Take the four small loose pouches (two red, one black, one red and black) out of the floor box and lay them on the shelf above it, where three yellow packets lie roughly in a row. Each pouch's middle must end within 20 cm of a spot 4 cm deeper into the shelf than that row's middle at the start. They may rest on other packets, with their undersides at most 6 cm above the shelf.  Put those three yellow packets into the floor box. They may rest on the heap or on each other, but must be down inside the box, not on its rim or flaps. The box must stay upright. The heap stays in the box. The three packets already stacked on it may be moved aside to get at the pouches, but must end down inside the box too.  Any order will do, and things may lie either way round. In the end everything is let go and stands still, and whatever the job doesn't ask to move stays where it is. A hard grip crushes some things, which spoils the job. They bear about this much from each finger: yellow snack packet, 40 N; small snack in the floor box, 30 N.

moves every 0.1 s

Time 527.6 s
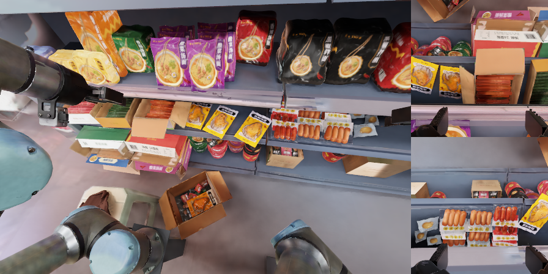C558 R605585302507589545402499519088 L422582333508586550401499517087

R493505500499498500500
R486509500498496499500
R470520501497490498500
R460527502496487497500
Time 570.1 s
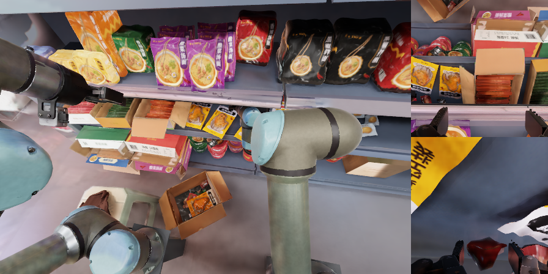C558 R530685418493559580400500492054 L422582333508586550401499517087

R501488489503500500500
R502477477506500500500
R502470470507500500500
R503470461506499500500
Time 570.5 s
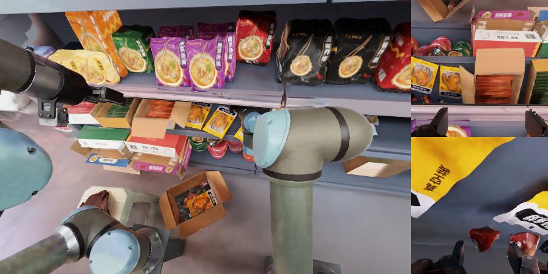C558 R530677410493554584400500492054 L422582333508586550401499517087

R504474457503499500500
R505479444500498500500
R506480434
R506482425498498500500
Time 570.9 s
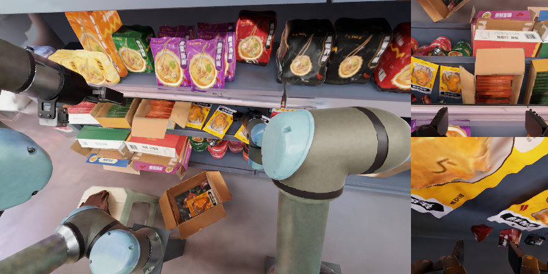C558 R532670389492553584401500490054 L422582333508586550401499517087

R506482425497498500500
R506485425497498502500
R505486427498500504500
R503494441502504512464
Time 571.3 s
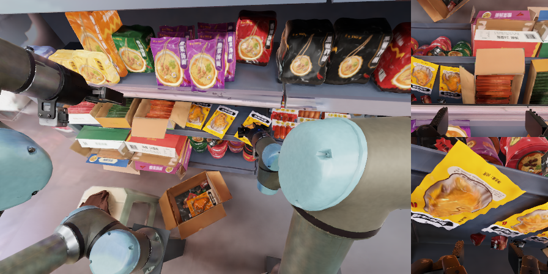C558 R534665362489555583401496489054 L422582333508586550401499517087

R501499454505507519464
R500509470508512528465
R499514475509514533481
R498517481511516537500
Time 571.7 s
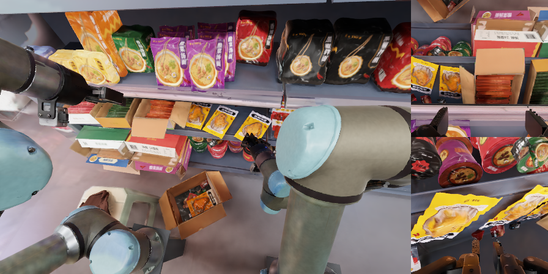C558 R534668351484542590407463501018 L422582333508586550401499517087

R498518481511516538500
R498518481512517538500
R498517482511517538500
R498517482512517538500
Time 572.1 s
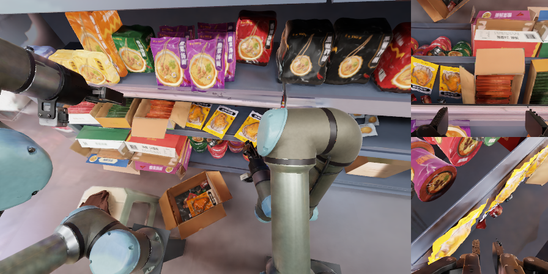C558 R534674344489521597436424509018 L422582333508586550401499517087

R498517481511517538500
R498518481512517537500
R498517482511516537500
R499516490510513531500
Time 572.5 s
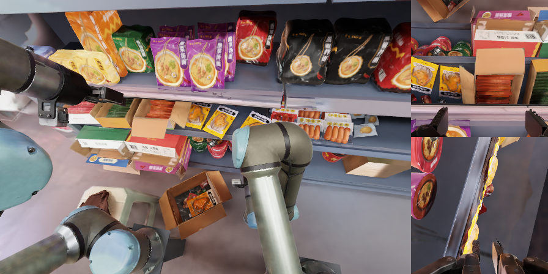C558 R533680338504505600479402506018 L422582333508586550401499517087

R500514496508511526500
R503512512505507515500
R503511522503504510500
R504509528501501503500
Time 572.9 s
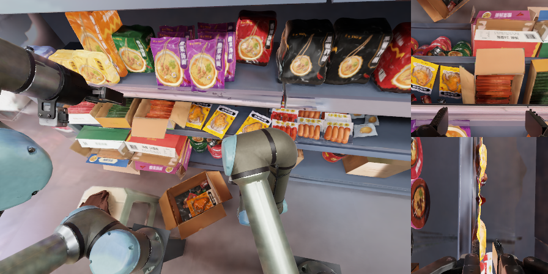C558 R534684342512500599499400500018 L422582333508586550401499517087

R503507525
R502504514
R501502506
hold
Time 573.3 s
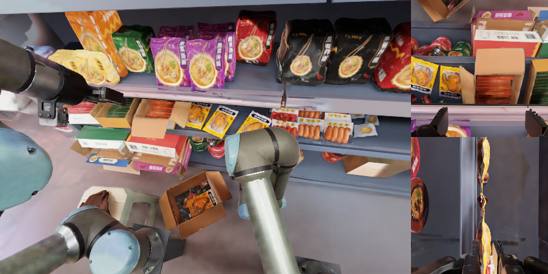C558 R535685347512500599500400500018 L422582333508586550401499517087

hold
R501500505
R501500509
R502499514
R502498515
R502497516
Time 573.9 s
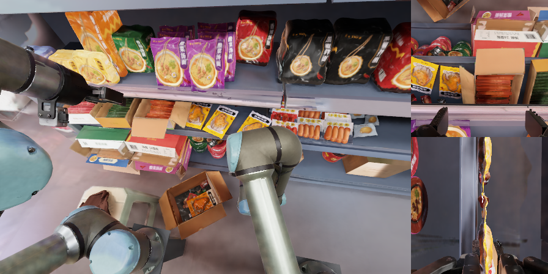C558 R535686352512500599500400500018 L422582333508586550401499517087

R502497516
R502497516
R502498516
R502498514
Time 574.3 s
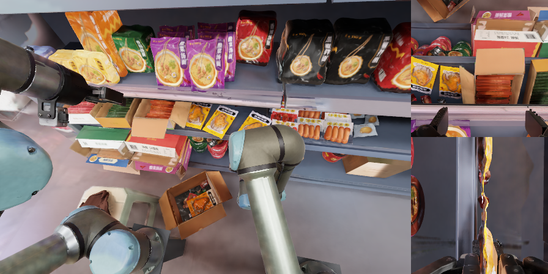C558 R536685357512500599500400500018 L422582333508586550401499517087

R501497512
R501498508
R500498504
R501499501
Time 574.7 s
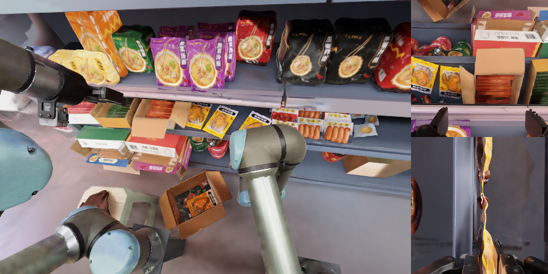C558 R536685360512500599500400500018 L422582333508586550401499517087

R500499501
R501499502500500500482
R500499502500500500482
R500498502500500500483
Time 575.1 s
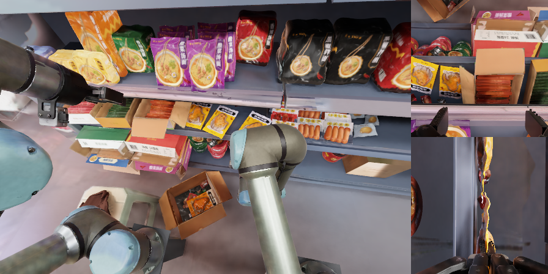C558 R536685360512500599500400501001 L422582333508586550401499517087

R500498501
R496497496
R493496490
R486493481
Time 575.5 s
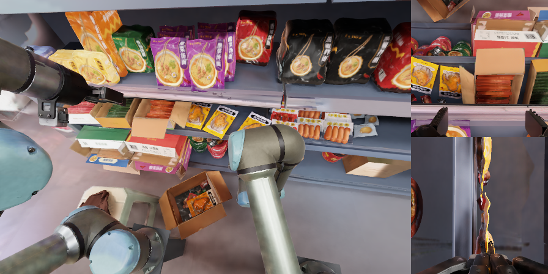C558 R534685358512501599500400501000 L422582333508586550401499517087

R483492476
R483492477
R487493482
R493495491
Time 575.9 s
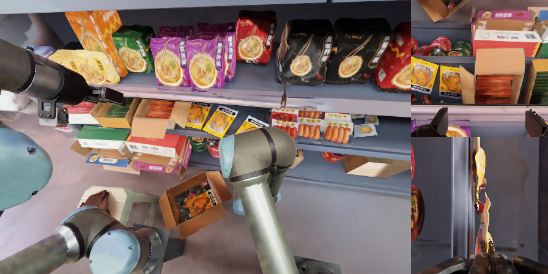C558 R529682351512501599499400501000 L422582333508586550401499517087

R497497497
hold
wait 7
R493497495
R486495490499500501500
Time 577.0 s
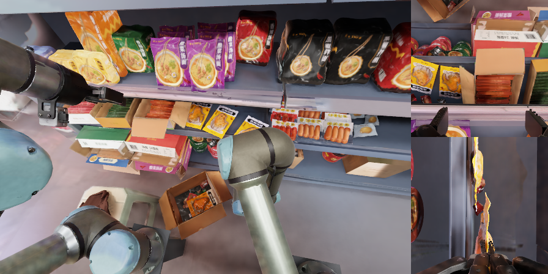C558 R528681350512500599500400500000 L422582333508586550401499517087

R470488478
R460483471498500502500
R446476464495498503500
R441473463492497505500
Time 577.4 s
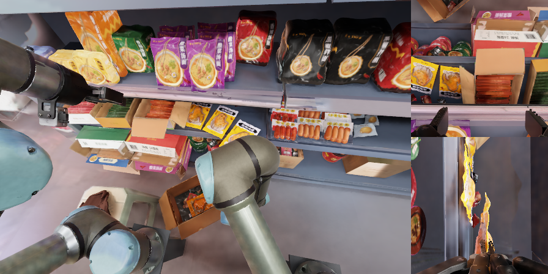C558 R513675339511505599503400505000 L422582333508586550401499517087

R437468465486492508500
R436467468482489510500
R437465470478486512500
R435466470478486512500
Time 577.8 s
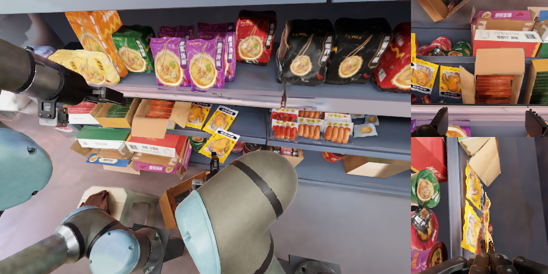C558 R489663328496528596512405528000 L422582333508586550401499517087

R442477471479485510500
R447490472480484508500
R457515472482481505500
R461530472484480503500
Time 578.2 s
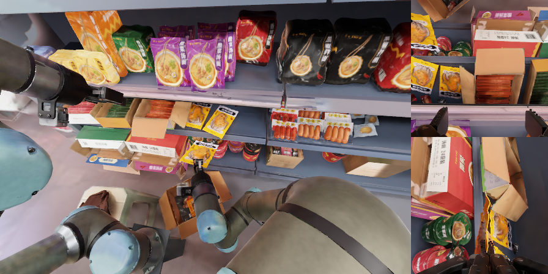C558 R471661318473549583512416553000 L422582333508586550401499517087

R467552470485477501500
R468562469485475500500
R470569468485474499500
R470569468485474499500
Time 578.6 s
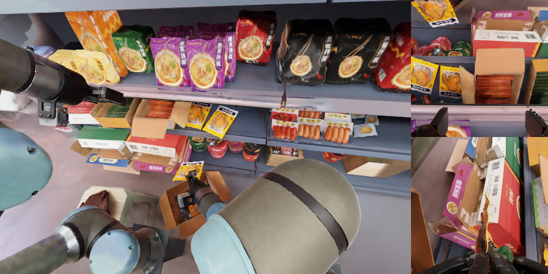C558 R459683307450562560493428569000 L422582333508586550401499517087

R471570468486474499500
R472570469486474499500
R476571475488478499500
R479571481490482499500
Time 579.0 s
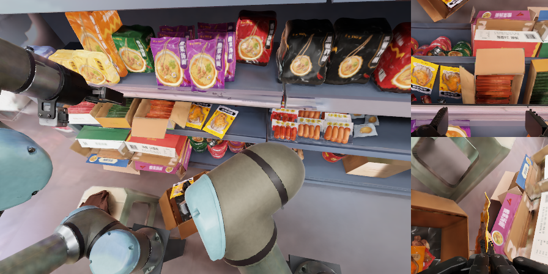C558 R449707297437570532471440574000 L422582333508586550401499517087

R486572491494490500500
R490572498496494500500
R495572504
R496571506
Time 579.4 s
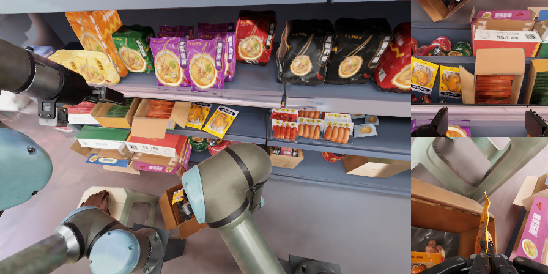C558 R446733296435572524465443575000 L422582333508586550401499517087

R498568506
R498565507
R498552505
R498540503
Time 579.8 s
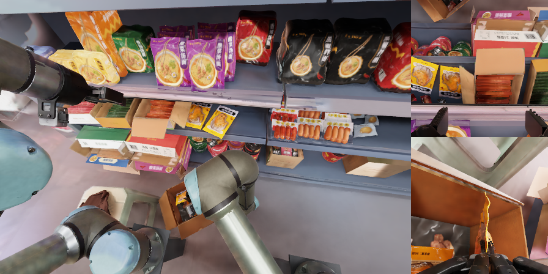C558 R445754299435572524465443575000 L422582333508586550401499517087

R499528502
R499526502
R499521502
R500518501
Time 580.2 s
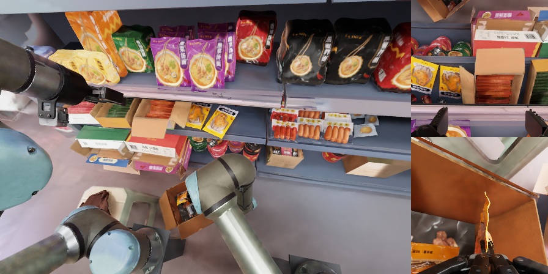C558 R444762300435572524465443575000 L422582333508586550401499517087

R500511500
R501507499
R501503498
R501502498
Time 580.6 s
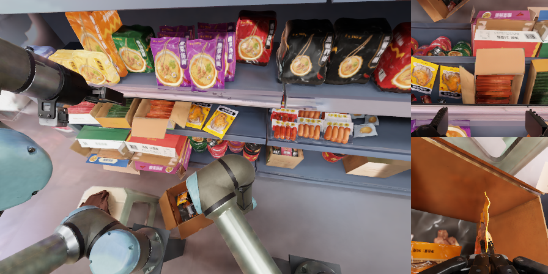C558 R444764300435572524465443575000 L422582333508586550401499517087

R501503498500500500528
R500503499500500500528
R500503499500500500527
R500502499500500499514
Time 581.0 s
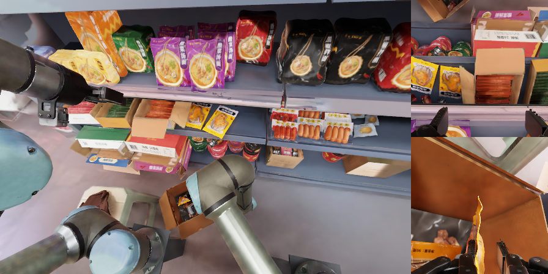C558 R444764300435572524465443575028 L422582333508586550401499517087

R501502499
R501501499
hold
hold
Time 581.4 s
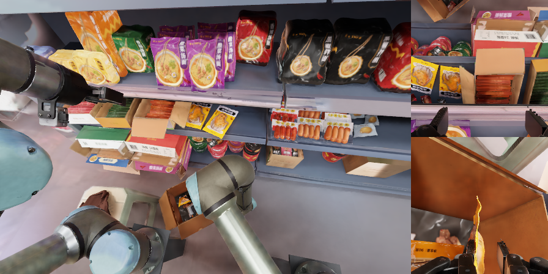C558 R444765300435572524465443575028 L422582333508586550401499517087

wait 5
R499498497496500499500
R498495493492500497500
R498496489487500494500
R499499487485499493500
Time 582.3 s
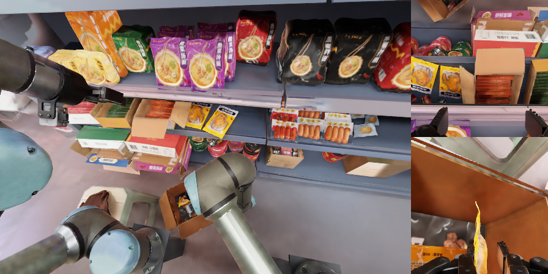C558 R444764298439577516462454580028 L422582333508586550401499517087

R503505486484500493500
R506508485484500493500
R513498489489500495500
R517486493493500496500
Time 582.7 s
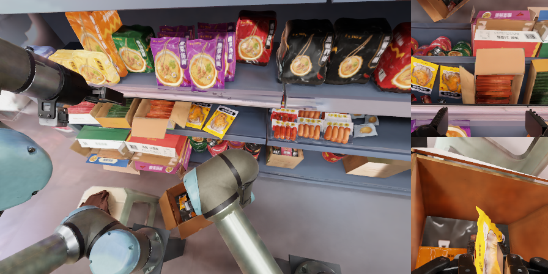C558 R447764293445584502459471587028 L422582333508586550401499517087

R526464497497500499500
R531452499
R533448502501497499500
R529454503503494496500
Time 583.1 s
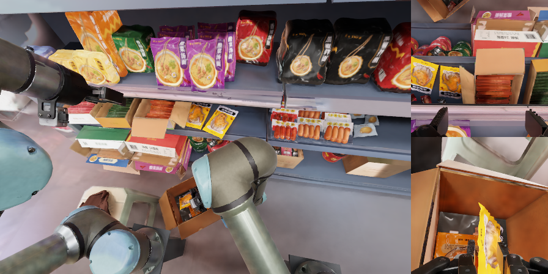C558 R458749293447585500457473586028 L422582333508586550401499517087

R519469508506487493472
R513479510508483491472
R503495516512475487473
R498501519515471483490
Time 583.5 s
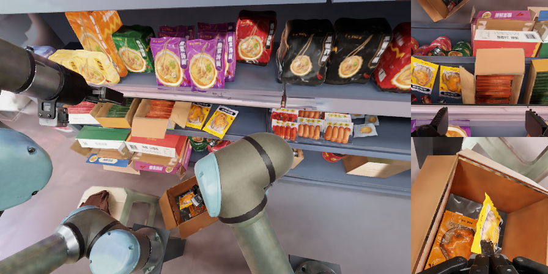C558 R462742297459591499435471570000 L422582333508586550401499517087

R493507522517467481500
R493507522517466481500
R493508522516466481500
R493508523517465481500
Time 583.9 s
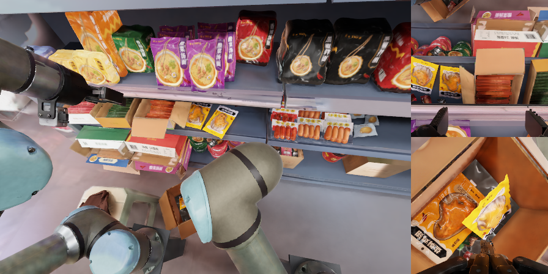C558 R460744305481598506407480530000 L422582333508586550401499517087

R493509522516466481500
R494510521516466481500
R493509521516467481500
R494510521516467481500
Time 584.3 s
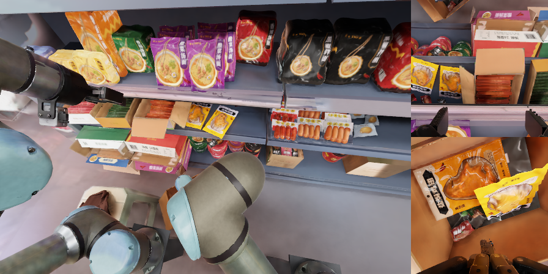C558 R457747313498597522401501486000 L422582333508586550401499517087

R495516522514471483500
R497523522512476486500
R502542523508484491500
R505555524505489494500
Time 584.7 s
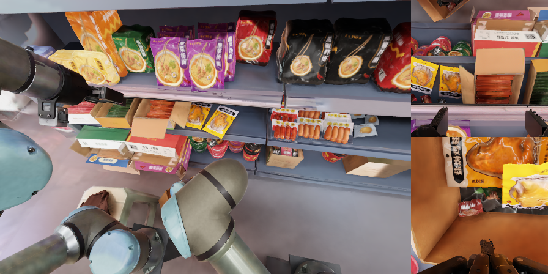C558 R457757322505593536410520461000 L422582333508586550401499517087

R509563523502495497500
R509560521
R507545515
R505533510
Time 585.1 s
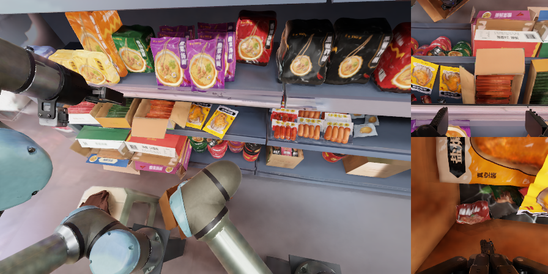C558 R459776329506592538412523459000 L422582333508586550401499517087

R503516503
R501508501
R500502499
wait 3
R501507501
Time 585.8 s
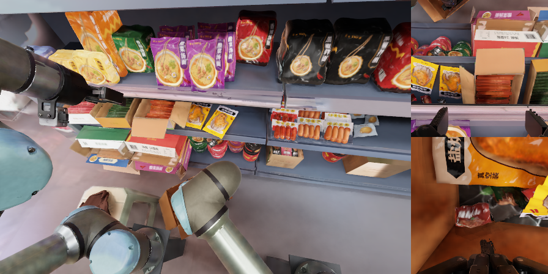C558 R460779329506592538412523458000 L422582333508586550401499517087

R502513502
R503523505
R505528506
R504526506
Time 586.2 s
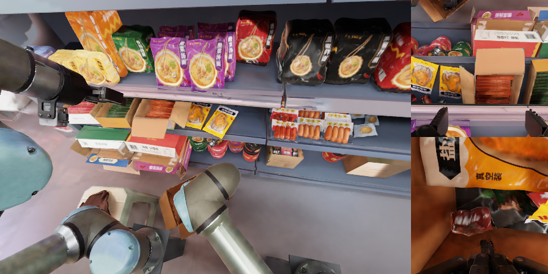C558 R461787331506592538412523458000 L422582333508586550401499517087

R504519504
R502513503
R503511502
R501507501
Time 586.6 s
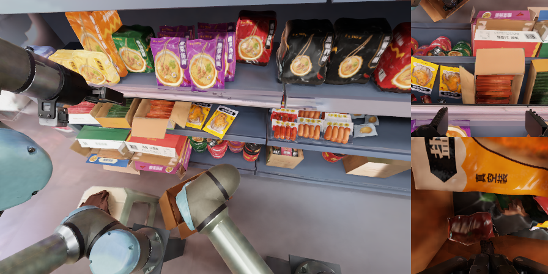C558 R461791332506592538412523458000 L422582333508586550401499517087

R501503500
R502502496
R503502493
R504502489
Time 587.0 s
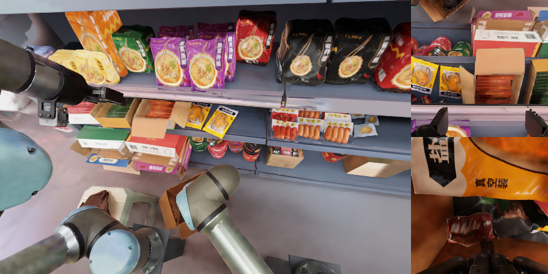C558 R462792331506592538412522459000 L422582333508586550401499517087

R504502488
R502502492
R501501496
R501494498
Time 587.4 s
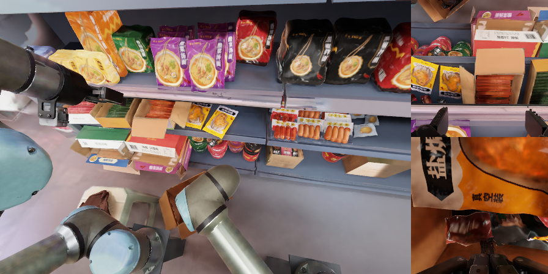C558 R463792329506592538412523458000 L422582333508586550401499517087

R502487497
R502484497500505502500
R502485498500509504500
R504490497501519508500
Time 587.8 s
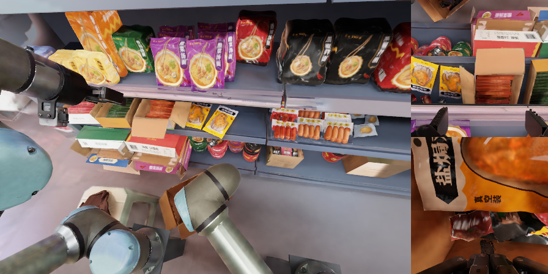C558 R464788327506593537408520465000 L422582333508586550401499517087

R506492497501525510500
R507494496501533513500
R508494496501535513500
R508494495501538514500
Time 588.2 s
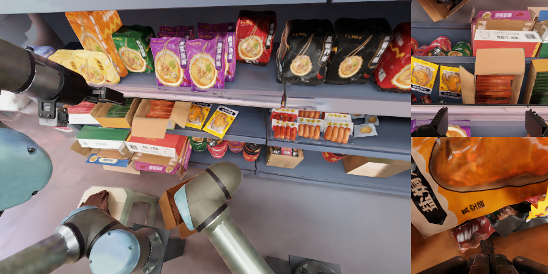C558 R466786325506593536400505504000 L422582333508586550401499517087

R509494495501538514500
R509494495501538515540
R509495496500537516540
R506499500498531518540
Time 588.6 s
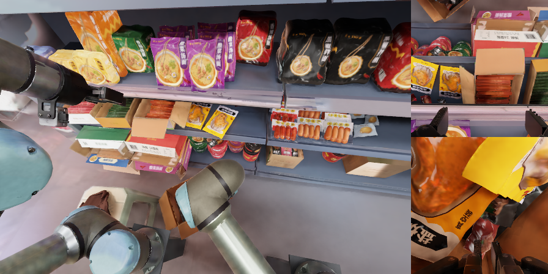C558 R470785323505594533413487548021 L422582333508586550401499517087

R505504503495525520531
R503505504495516517518
R504506502496511512505
R502503501498505506500
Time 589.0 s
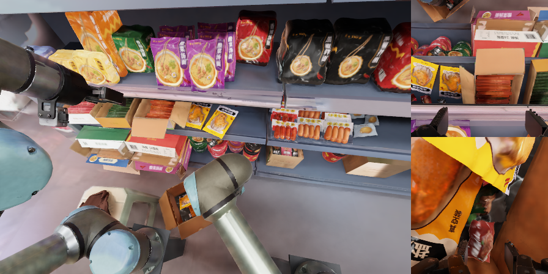C558 R470786325493596529429475566046 L422582333508586550401499517087

R502502500499502502500
hold
hold
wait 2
R499505500500503501500
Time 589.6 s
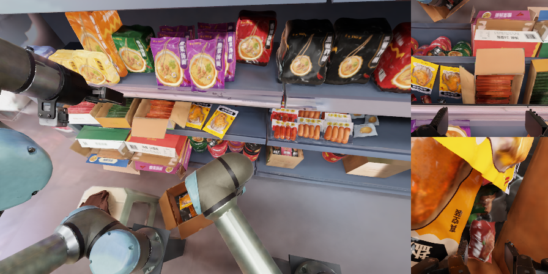C558 R471786325492596528430475567046 L422582333508586550401499517087

R498511500500506502500
R496518501500507502500
R497521502500505501500
R497519503
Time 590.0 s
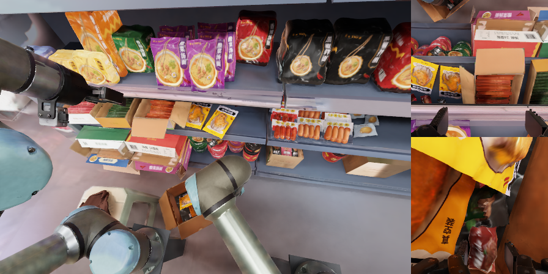C558 R470792325492595529435473571046 L422582333508586550401499517087

R498516503
R499509502
R500505501
hold
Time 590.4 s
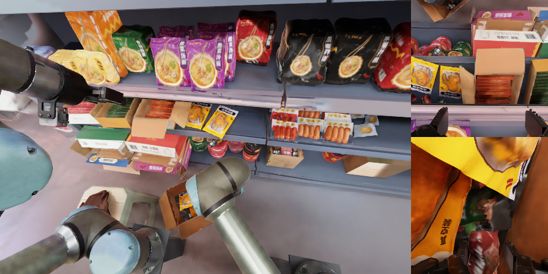C558 R469795326492595529435473571046 L422582333508586550401499517087

hold
R500502500500500500489
R500503500500500500489
R500502500500500500489
